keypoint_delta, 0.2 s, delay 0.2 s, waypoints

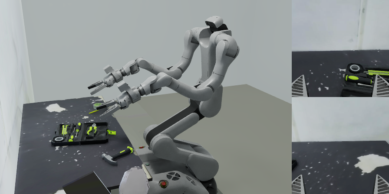R -379 672 1971, -86 43 -28, -30 1 95, 119. L -250 648 1528, -87 39 -28, -30 0 95, 119. Base. Camera 835, 0 34 94, 100 0 0

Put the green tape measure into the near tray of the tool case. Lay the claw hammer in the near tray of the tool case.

R500500500500500500500500500 L500501500500499500500499500 B507500500
